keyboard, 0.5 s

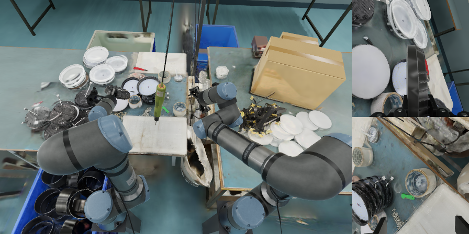R 120 840 671, -36 82 45, 51 57 -64, 87. L -329 856 730, -2 52 85, 35 -80 49, 29. Camera 1072, 2 83 56, 100 -3 0

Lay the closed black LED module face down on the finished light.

L> a8 f33 w5 i10 q22 l12 x29
